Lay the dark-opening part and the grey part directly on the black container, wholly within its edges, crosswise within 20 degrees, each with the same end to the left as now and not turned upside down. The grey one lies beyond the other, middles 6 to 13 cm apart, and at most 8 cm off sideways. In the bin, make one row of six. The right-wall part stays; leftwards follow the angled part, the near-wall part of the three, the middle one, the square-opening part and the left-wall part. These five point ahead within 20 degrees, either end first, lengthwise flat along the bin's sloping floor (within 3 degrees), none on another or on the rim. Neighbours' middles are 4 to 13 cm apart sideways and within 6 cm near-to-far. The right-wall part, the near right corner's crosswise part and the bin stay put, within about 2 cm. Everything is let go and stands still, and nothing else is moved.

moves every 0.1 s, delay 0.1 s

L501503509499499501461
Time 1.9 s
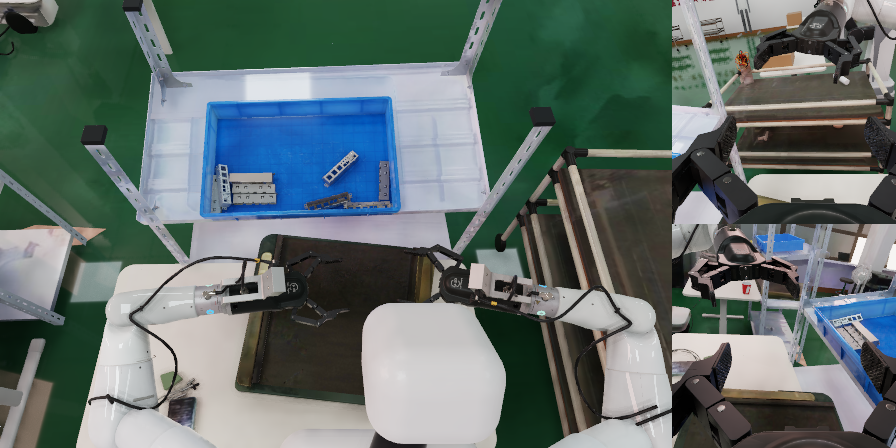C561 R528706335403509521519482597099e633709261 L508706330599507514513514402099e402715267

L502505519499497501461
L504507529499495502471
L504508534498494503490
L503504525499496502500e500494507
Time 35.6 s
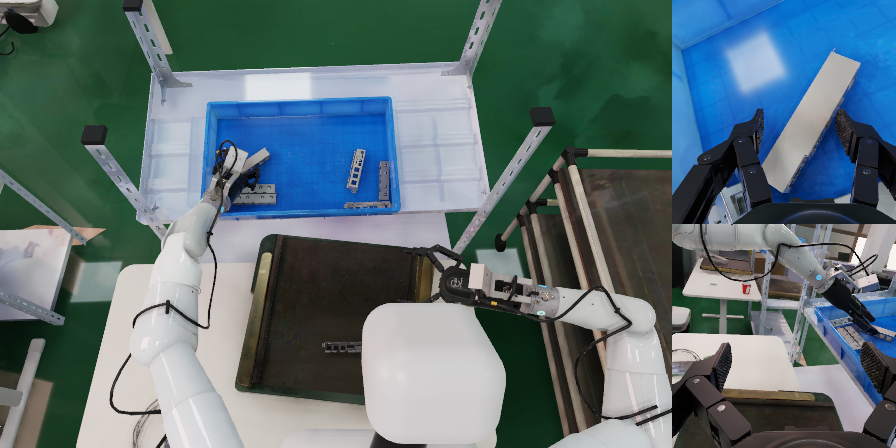C561 R528706335403509521519482597099e633709261 L433752443513549586592527471059e421698297

L501505503
L501504502
L502502501
hold
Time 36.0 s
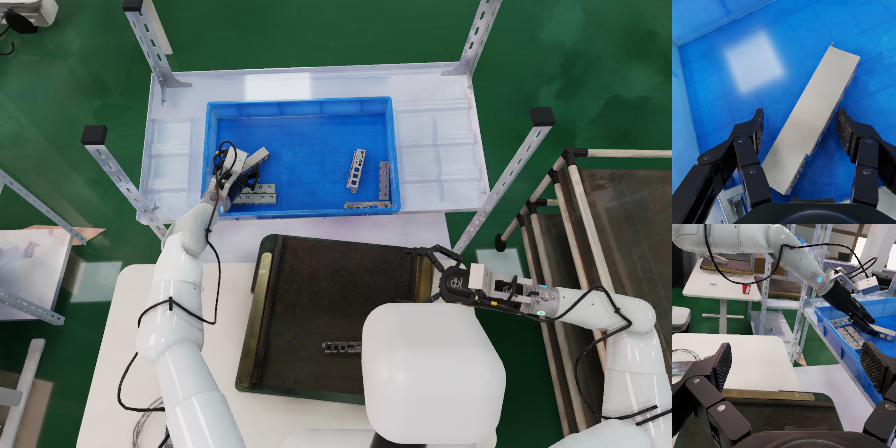C561 R528706335403509521519482597099e633709261 L433754444513549586592525471059e422699298

hold
hold
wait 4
L500500499499500500460
L500500499499500500460
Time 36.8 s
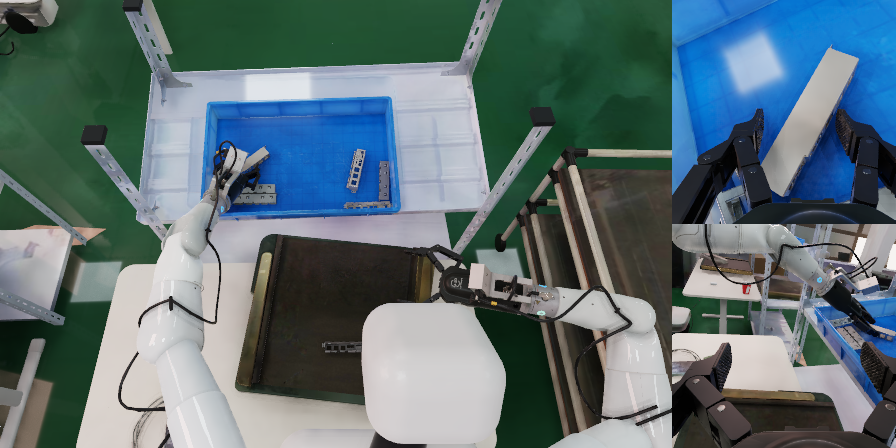C561 R528706335403509521519482597099e633709261 L433754443514550586592524471048e423698298

L500498501500500500460
L500501500500500500470
L500501499500500500470
L500501499500500500470
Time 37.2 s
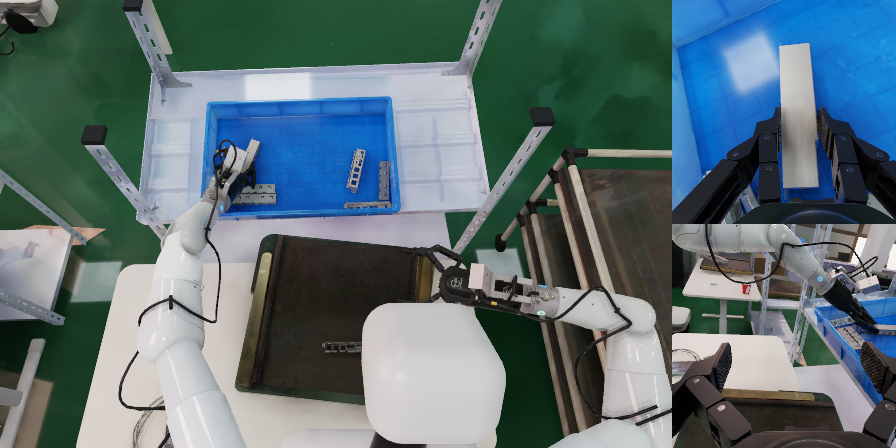C561 R528706335403509521519482597099e633709261 L434753444514549586593524471030e423698299

hold
L498501500
L498492496500501501490
L498483493500502500490
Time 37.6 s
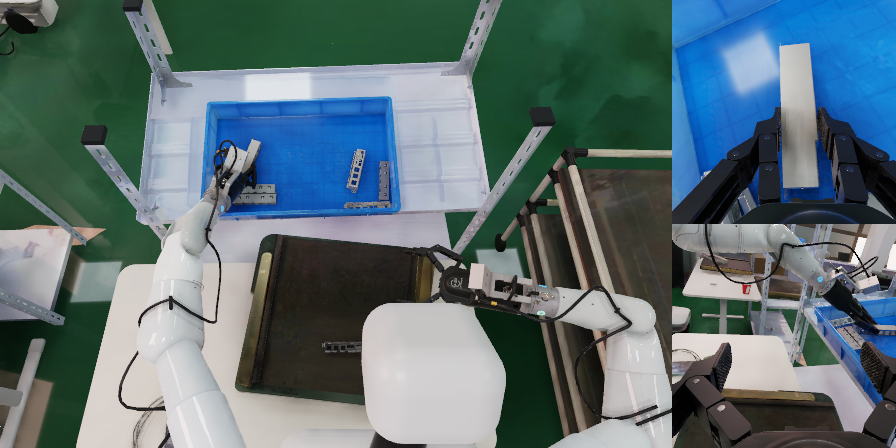C561 R528706335403509521519482597099e633709261 L434753443515550585593524470030e421697298

L497466489500504501490
L497455487500505501490
L498447484501506502490
L499446480501506502490
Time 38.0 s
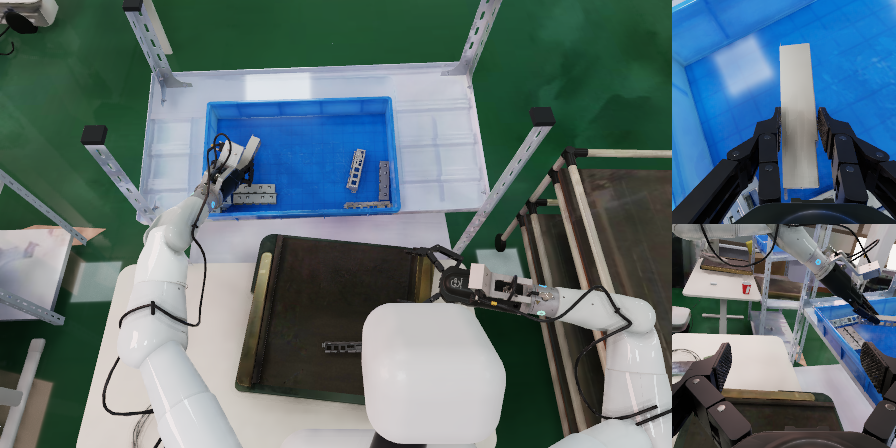C561 R528706335403509521519482597099e633709261 L435738437520551584590525463030e415691295

L505456474500508501490
L510467469499509501490
L514484468498508500490
L516493470499508500490
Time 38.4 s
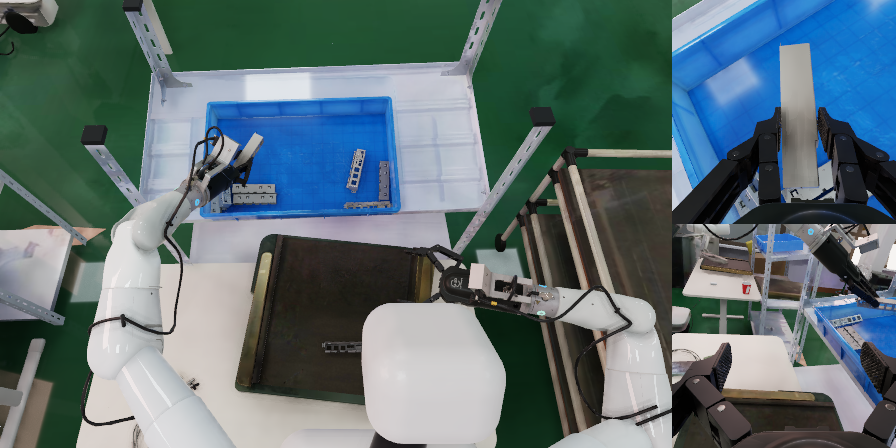C561 R528706335403509521519482597099e633709261 L441726426530552580584525452030e408685290

L516501470498508500490
L516505469498508500490
L518506470498508500490
L518507470497508500490
